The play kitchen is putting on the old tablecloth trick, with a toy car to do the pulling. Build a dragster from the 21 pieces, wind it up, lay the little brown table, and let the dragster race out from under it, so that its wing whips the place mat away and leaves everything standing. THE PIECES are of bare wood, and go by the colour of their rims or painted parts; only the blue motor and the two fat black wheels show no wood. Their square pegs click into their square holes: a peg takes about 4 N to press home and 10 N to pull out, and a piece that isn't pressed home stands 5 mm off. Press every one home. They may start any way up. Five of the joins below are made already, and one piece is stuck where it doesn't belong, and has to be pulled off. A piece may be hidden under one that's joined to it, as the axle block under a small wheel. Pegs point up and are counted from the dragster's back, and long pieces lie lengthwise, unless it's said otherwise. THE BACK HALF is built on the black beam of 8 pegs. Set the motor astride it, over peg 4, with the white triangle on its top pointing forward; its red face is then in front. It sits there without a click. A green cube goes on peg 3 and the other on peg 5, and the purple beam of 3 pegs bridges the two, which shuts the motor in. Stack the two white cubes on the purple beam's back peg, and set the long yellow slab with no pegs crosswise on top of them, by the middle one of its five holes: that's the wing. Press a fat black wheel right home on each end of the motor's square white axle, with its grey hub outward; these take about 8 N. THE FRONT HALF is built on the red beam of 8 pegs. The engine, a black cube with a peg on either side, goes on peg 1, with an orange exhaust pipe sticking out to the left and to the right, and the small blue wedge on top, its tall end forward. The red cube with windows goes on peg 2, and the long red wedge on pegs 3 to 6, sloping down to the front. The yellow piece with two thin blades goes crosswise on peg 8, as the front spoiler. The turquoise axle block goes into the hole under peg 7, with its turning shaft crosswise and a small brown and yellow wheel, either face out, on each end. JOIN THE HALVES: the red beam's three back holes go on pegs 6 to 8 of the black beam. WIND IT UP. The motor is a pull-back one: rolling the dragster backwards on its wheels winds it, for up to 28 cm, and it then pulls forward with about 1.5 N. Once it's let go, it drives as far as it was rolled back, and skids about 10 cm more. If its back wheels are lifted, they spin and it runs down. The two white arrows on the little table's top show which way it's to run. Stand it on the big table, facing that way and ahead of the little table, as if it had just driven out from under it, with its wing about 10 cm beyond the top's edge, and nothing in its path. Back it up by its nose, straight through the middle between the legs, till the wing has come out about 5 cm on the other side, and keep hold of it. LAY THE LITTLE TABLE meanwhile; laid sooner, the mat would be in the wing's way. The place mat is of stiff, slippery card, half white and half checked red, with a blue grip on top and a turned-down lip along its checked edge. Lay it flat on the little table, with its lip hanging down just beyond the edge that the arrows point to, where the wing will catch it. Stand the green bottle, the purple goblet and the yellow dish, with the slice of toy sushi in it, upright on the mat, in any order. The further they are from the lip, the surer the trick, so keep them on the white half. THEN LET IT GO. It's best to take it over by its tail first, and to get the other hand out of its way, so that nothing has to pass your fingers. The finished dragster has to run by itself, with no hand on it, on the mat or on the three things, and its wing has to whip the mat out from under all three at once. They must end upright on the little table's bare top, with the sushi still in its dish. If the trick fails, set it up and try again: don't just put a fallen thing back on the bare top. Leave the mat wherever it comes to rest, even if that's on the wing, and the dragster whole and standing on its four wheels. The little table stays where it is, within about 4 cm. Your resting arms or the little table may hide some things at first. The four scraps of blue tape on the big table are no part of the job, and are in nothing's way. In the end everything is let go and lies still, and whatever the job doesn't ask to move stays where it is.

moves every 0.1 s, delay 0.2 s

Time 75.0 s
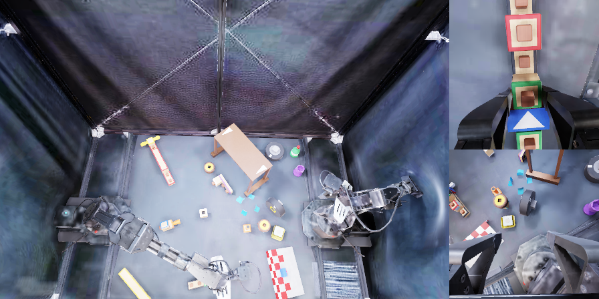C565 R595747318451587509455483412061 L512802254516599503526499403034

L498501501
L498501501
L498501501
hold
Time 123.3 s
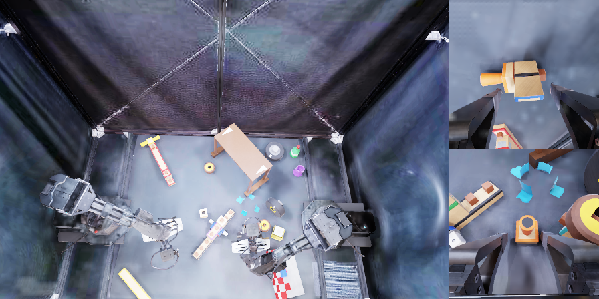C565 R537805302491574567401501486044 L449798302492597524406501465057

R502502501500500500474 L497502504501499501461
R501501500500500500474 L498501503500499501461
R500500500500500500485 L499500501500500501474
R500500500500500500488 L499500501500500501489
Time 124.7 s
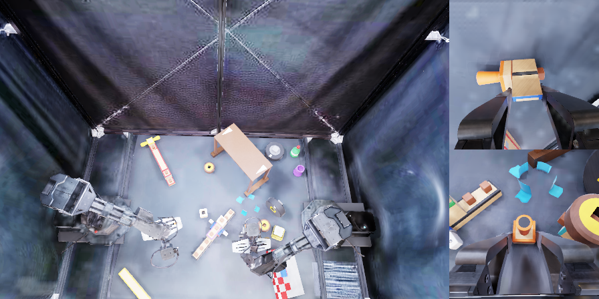C565 R537805302492574567401501486031 L447798304489596525407499463030

R484451504499489508490 L496479491490480501490
R475442507500484513490 L492484486485468502490
R466435506501480517490 L493486480481457504490
R460432504502479518490 L496486476478452505490
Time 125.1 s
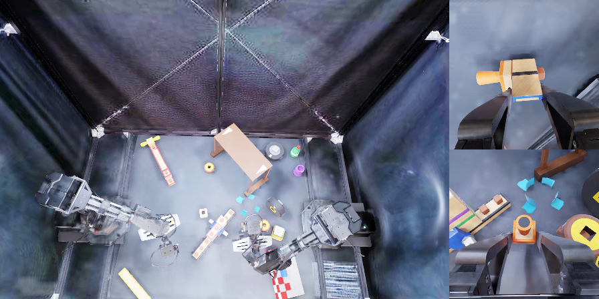C565 R535795303483573566402496478031 L444794302482597516414492449030

R455433498503479518490 L504481473476450506490
R451434494504480518490 L510477472475450506490
R445436487506481518490 L519470474474451506490
R442437482507482517490 L525466476473451506490
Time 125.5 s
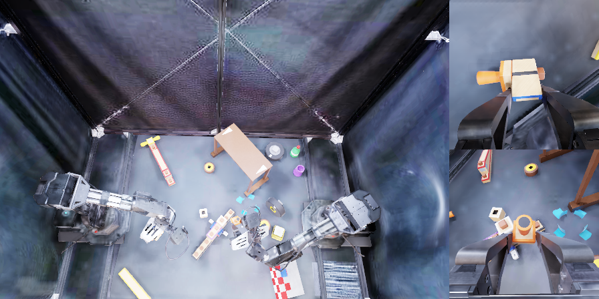C565 R523775305454566560413480455031 L442790295474594478457469415030

R440439479508483516490 L532460482471453506490
R439443477508484515490 L536456487470454506490
R442450477509485513490 L539451496469456506490
R445454477509487513490 L541447502468458505490
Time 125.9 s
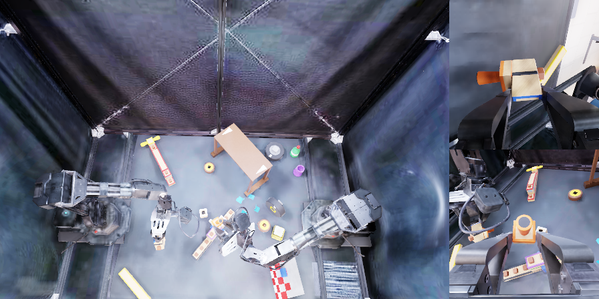C565 R504756299431551552429470436031 L451779289491578438514440421030

R457468483507491510490 L541444512468461503490
R468480488504494507490 L540442519468463501490
R481488494502497504490 L532449521473471500490
R489491498501498503490 L526457520478478498490
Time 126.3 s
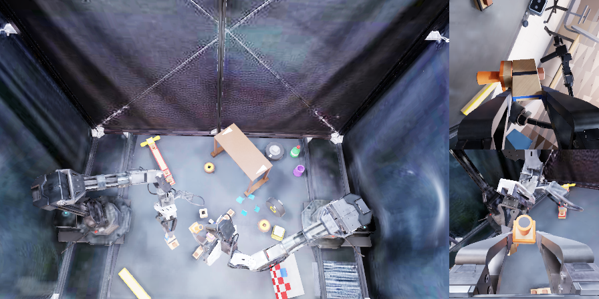C565 R488746293420538546442468425031 L464762292523551417551421466030

R494490498 L515472512487487497490
R496491499 L508483506493494497490
R497491499 L504490502498498498490
R497491499 L502493501
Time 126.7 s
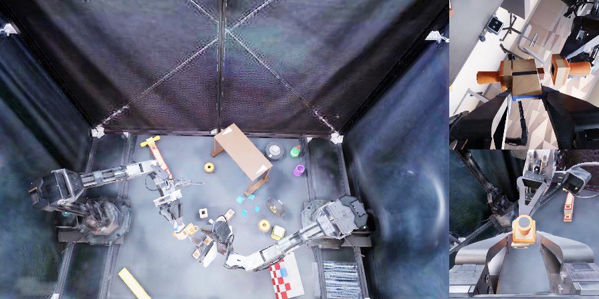C565 R485746292418536545444469423031 L471751299544532416556417498031

R497491499 L502494501
R497491499 L502494501
R498492499 L503494501
R498494500 L502494501
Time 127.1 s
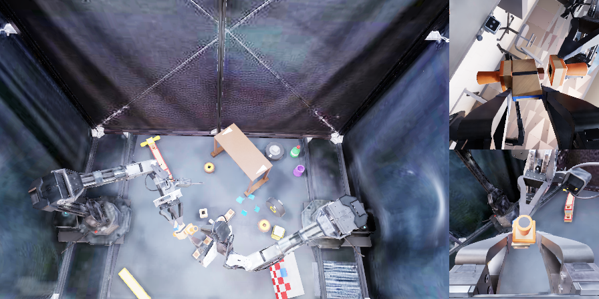C565 R485745292418535545444468423031 L471751299545531416557418500031

R499496500 L502494501
R500498499 L502495501
L502496501
L501498501
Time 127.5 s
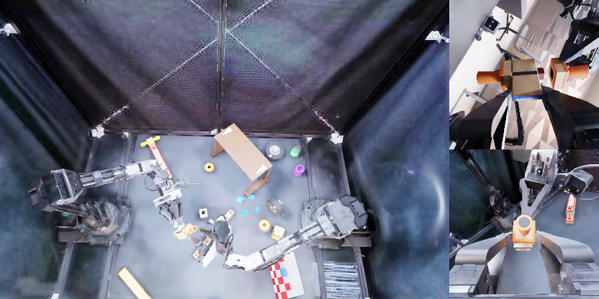C565 R484744292417535545445467423031 L471750299545530416556417500031

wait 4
R500501498501501500490
R499504496502501500490
R499505497
R499505495
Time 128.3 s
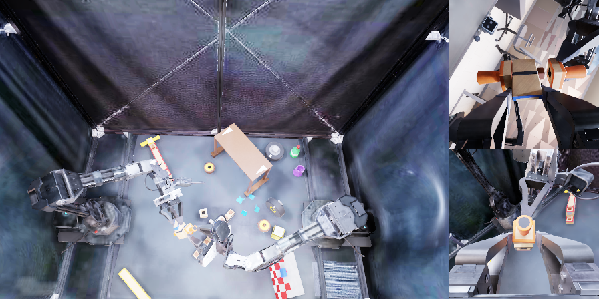C565 R484744292418534545445468423031 L472749299545530416556417500031

R499503497
R499503497
R500503497
R499504498
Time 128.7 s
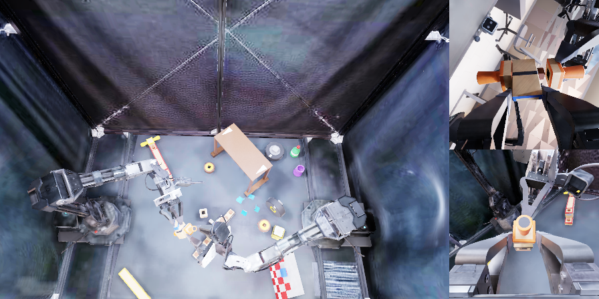C565 R484744292418533546444469423031 L472749299545530416555417500031

R499504500
R498504500
R497504500
R498504501
R499502501
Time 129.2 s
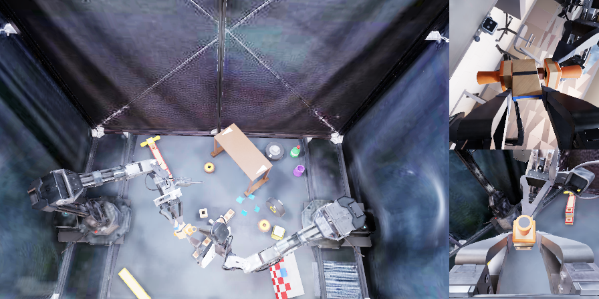C565 R484745291418533546444469423031 L472749299545530416555417500031

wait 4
R500502501
R500502501
R500502501
R500502501
hold
hold
hold
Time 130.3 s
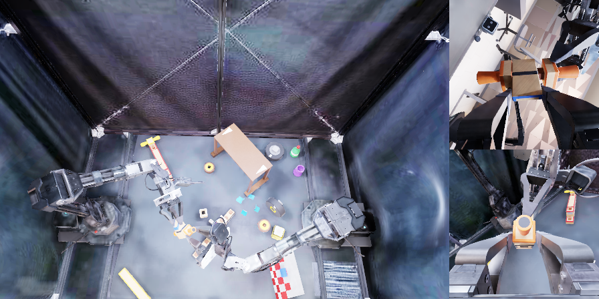C565 R483746291418533546444469423031 L472749299545530416555417500031

hold
R499502500
R498506500500501500490
R497506500
R497507500
R496509499
R496510499
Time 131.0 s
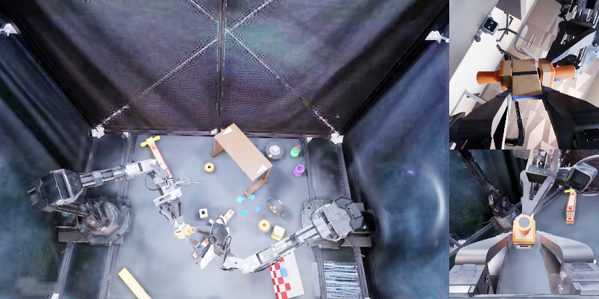C565 R483747291418533546444469423031 L472750299545531416556417500031

R496512500 L501498500
R497511500 L502498500
R498512500 L502498500
R498514500499501498490
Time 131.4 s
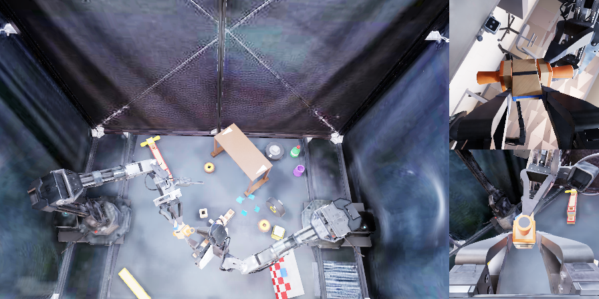C565 R482749291417532547444469423031 L471750299544531416556417499031

R500500500500500500490 L502498500
R500500500 L502497500
L502497500
L502497501
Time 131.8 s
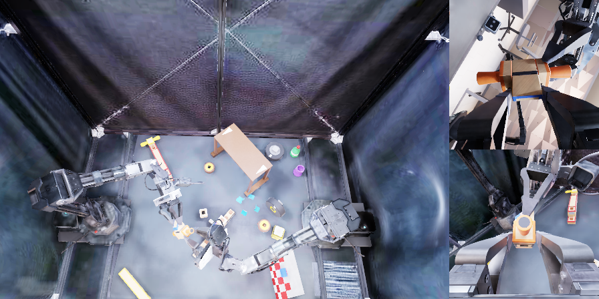C565 R482749291417531547445469423031 L471750299544531416556417498031

R501499501 L502497500
R502496501 L502497500
R503494501499499499490 L502497501
R504492501 L502498501
R504491501499499499490
R504492501
R503493501
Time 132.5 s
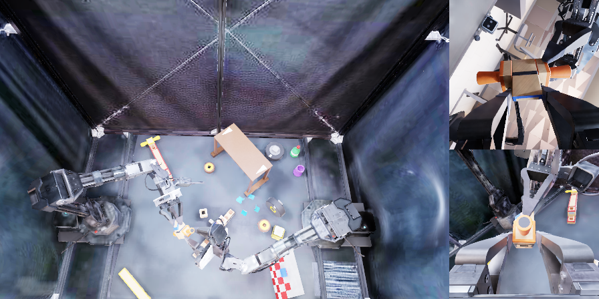C565 R482748291417533546445469423031 L472749299545530416555417500031

R503494500
R503493501
R502494501
R502494501
R502494501 L499502500
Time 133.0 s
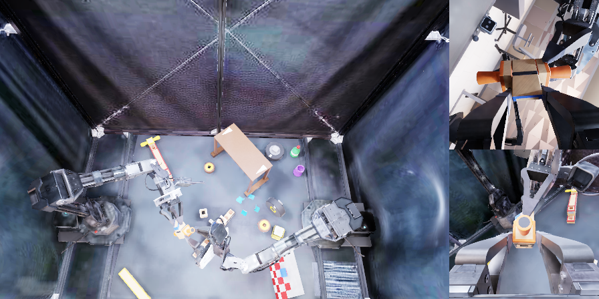C565 R482747291418533546445469423031 L472749299546529416555417501031

R502495500 L499502500
R501495500 L499502499
R501496499 L499502499
R500496499 L499502500
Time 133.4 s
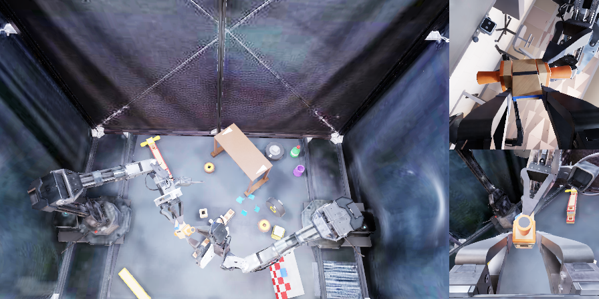C565 R483747291418534545445469423031 L472749299546530416555416501031

R500496499 L499502500
R500496500 L499502499
R500496500 L499502499
R500496500500500501528 L499502500
R500496500500500501528 L499502500
R500499500500500500519
R499506498
R499508498
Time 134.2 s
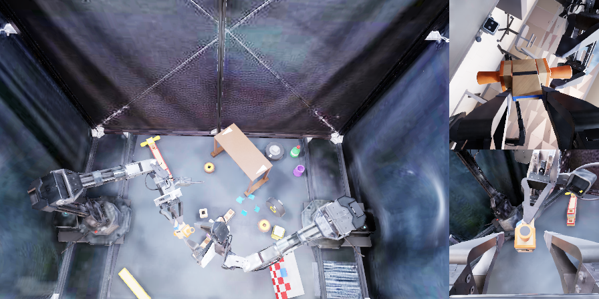C565 R483744292417532546445468423057 L472750299545531416555417499031

R499507499
R500506498
R501506497
R509503494 L499502501500499502490
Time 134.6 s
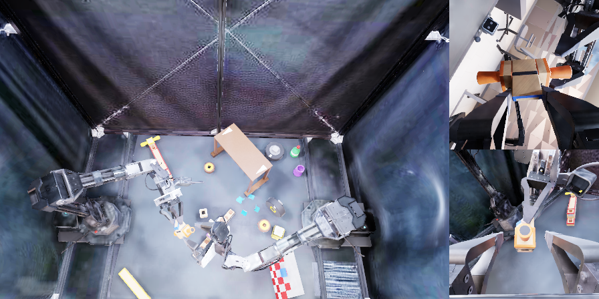C565 R483744292417532546445468423057 L472749299545531416555417499031

R516501491499500499500 L499505503501499504490
R530501500494504497500 L498518516504495515490
R540500512488507496500 L496530527507492525490
R552503528481512494500 L492541544511486534490
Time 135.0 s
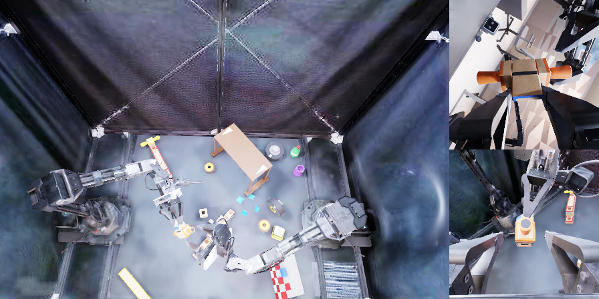C565 R486745290418534546444468423057 L471751300545533417559419500031

R560507538476515493500 L489546554514483538490
R566513541473517492500 L484545562516480538490
R569516539471518491500 L482543565517478536490
R572522529470517491500 L479536569518476533490
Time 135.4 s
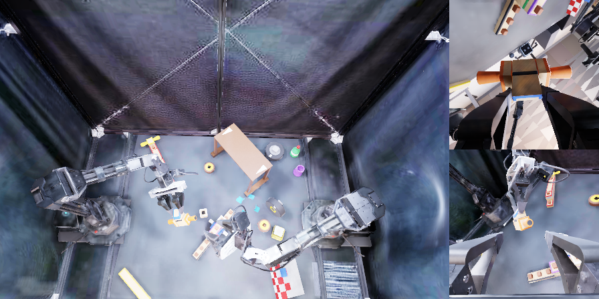C565 R504745298426550546433457440057 L468765314539559429587451506031

R574525522470516491500 L476532571519474531490
R575529512469515490500 L474527572519474528490
R575530506468514490500 L473523572520474525490
R574532496468513491500 L478520559517479519490
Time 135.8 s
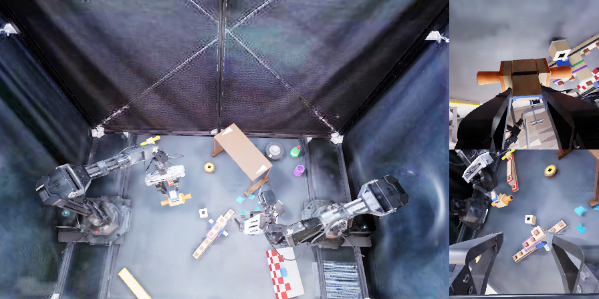C565 R532750308442573535419446477057 L460780339525587457594490533031

R573533490467512491500 L483519547514485513490
R570534480466511491500 L490516529508492507490
R567533475466511491500 L495514519505496503490
R554528475472508492500 L498509511503499501490
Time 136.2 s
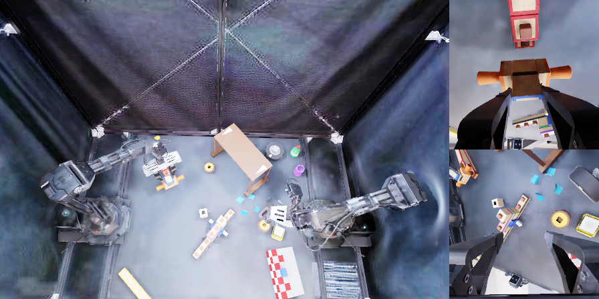C565 R554757307450586513414449506057 L453786354516595473586500551031

R541524478477506493500 L499506506
R523518485486503495500 L498503503
R511514493493502495500 L498502503
R504511497498501496500 L497501503
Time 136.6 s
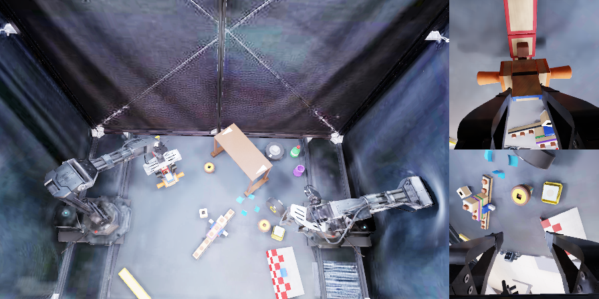C565 R572763300454588489414458528057 L453789357515596476585500553031

R502510499500501496500 L498501503
R501510500500501496500 L498501503
R501510499500500496500 L498500502
R501510499500500496500
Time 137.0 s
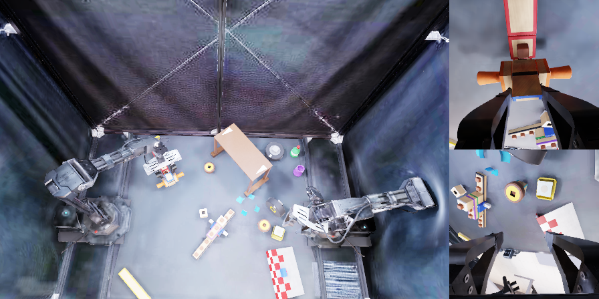C565 R574763299454588486414460531057 L453789357515596476585500552031

R500507499500500497500
R500505500
R500503500
hold
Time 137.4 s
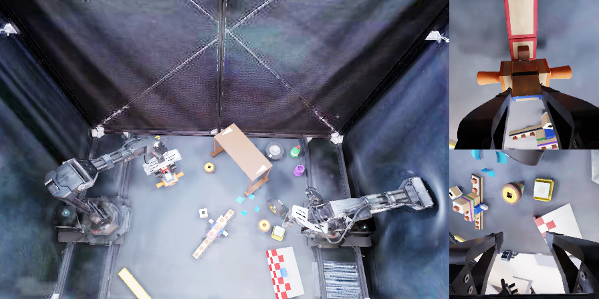C565 R574765299457589486413462531057 L453790358514596477585500552031

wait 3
L499501502
L498504504
L498504504500499500490
L499504502
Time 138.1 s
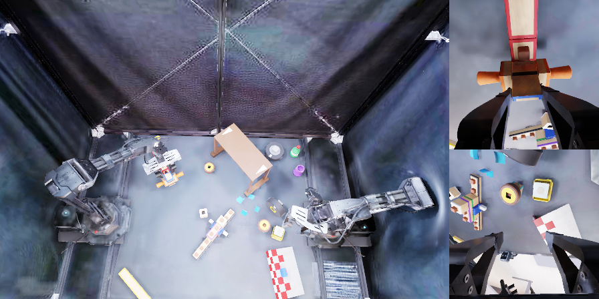C565 R574766299457589486412463531057 L452790358515596477585500552031

L499504500
L500504500
L500503500
L500503500
hold
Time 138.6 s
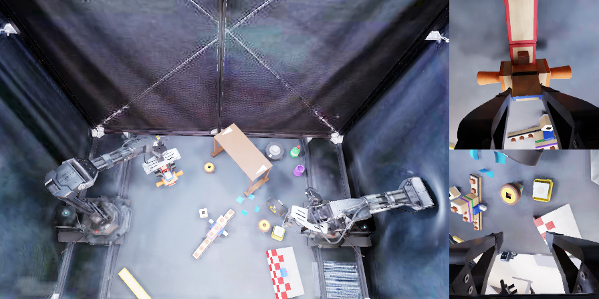C565 R574766299457589486412463531057 L452790359515596478585499553031

L500502500
L500502500
L500503500
L499504500
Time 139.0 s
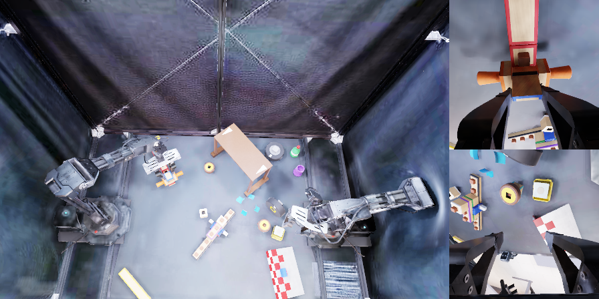C565 R574766299457589486412463531057 L452791359515596477585500553031

L499503500
L499502499
L499502499
L499502499
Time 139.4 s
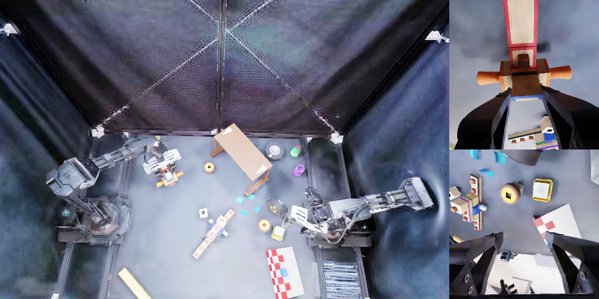C565 R574766299457589486412463531057 L452792359515596477585499553031

L499502499
L499502499
L500500500
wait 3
L499501499
L499501498
L499501498
L499501497
L498501497
L498501497
L498500497
L500499498
L501499499
L501500500
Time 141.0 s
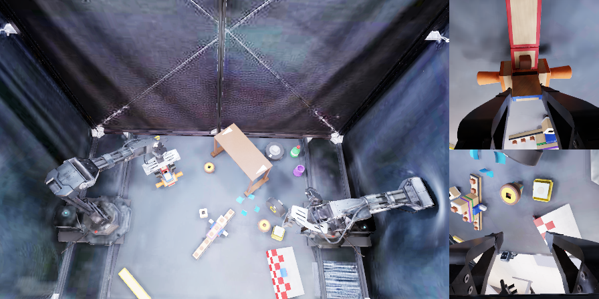C565 R574766299457589486412463531057 L451792359514596477585500553031

hold
L501501501
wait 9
L500501500
L500502500
L499505500
L498508499
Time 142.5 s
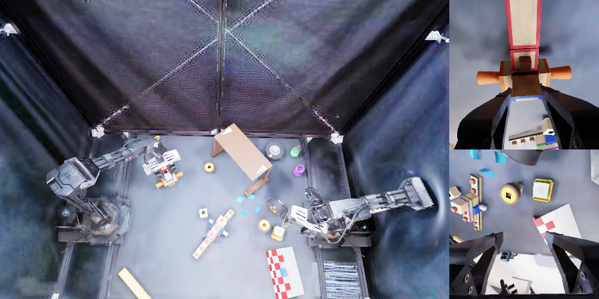C565 R574766299457589486412463531057 L452793359514596477585500553031

L498507499
L497508499500500502490
L496510498
L495512497499500503490
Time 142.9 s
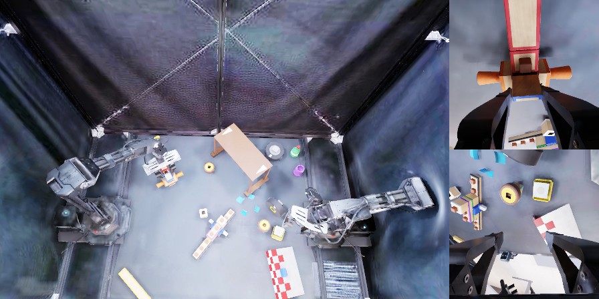C565 R574766299457589486412463531057 L452794359515596478585499553031

L494512498499500503490
L500500500500500500490
L500500500
L499502499
L499502499
L499502499500500501528
L499502499500500501528
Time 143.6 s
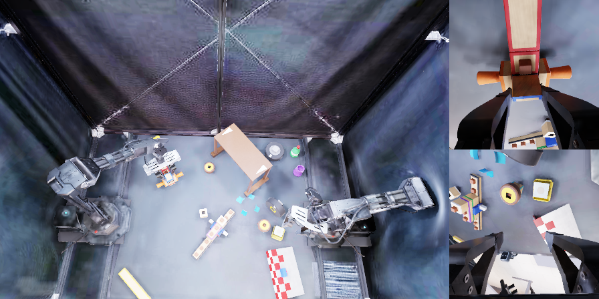C565 R574766299457589486412463531057 L452794359515596478585499553031

L499502499499500501520
L499502499
hold
hold
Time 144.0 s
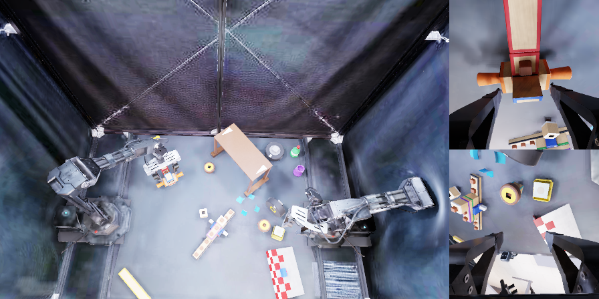C565 R574766299457589486412463531057 L452795359514596478585499553057

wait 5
L500497501
L500495501
L499485504
L499475507
L498468510503507497500
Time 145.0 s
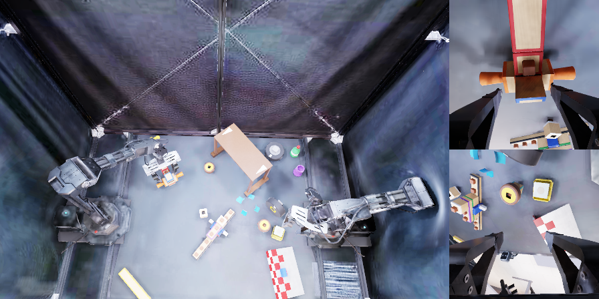C565 R574766299457589486412463531057 L451795358513596476585501552057

L497467510504514495500
L498474510506530491500
L499479509507542488500
L499485509508550486500
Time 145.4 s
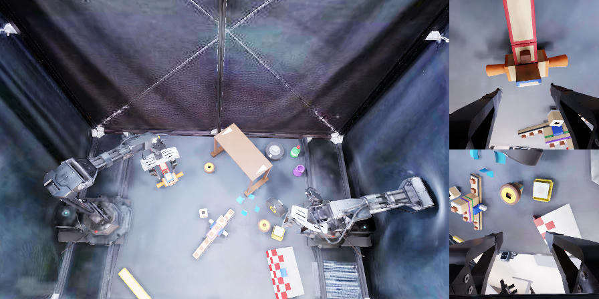C565 R574766299457589486412463531057 L450786360513596476591498541057

L499486509509552486500
L499488509509553486500
L500490509509554485500
L500492509509554485500
